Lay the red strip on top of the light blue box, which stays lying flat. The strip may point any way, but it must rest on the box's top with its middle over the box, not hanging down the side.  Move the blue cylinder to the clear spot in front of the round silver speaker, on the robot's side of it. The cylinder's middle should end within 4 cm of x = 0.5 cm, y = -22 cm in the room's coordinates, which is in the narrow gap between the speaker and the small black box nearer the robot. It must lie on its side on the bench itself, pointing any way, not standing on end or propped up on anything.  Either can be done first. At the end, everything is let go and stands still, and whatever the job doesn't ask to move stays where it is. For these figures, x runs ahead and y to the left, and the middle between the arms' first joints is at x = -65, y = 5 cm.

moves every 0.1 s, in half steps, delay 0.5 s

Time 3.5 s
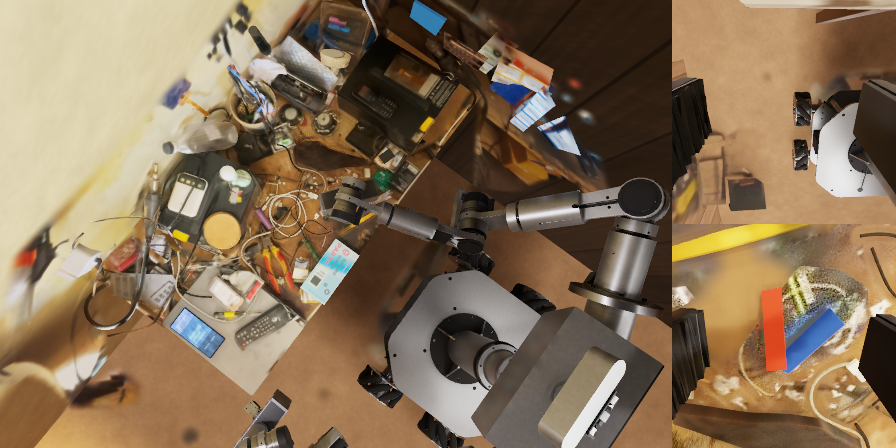C584 R511835298496600499404496473072e578767271 L463820169502600503562497578072e487803138

R506514498498494500460
R508528499500490500479
R508540499500486500491
R506544498500492500500
R504542500
R504536500e500500496
R502530498e498496494
R500524496
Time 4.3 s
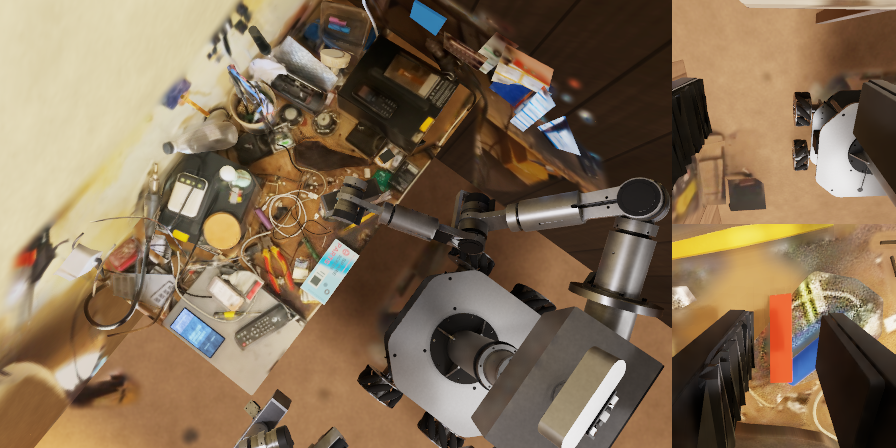C584 R512840298496600498406496467029e578769271 L463820169502600503562497578072e487803138

R500520500
R502512500
R502508500
R500504500
hold
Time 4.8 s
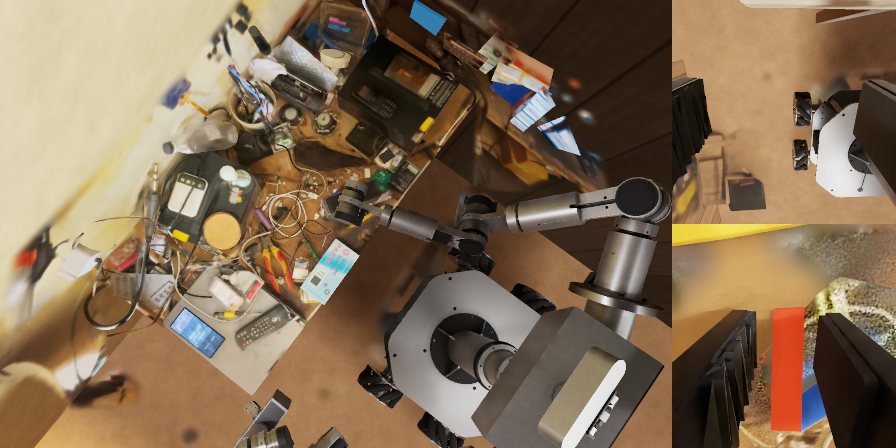C584 R513849298496600498407496465027e579771270 L463820169502600503562497578072e487803138

hold
hold
R500500502
R498500506
R498500504500500500482
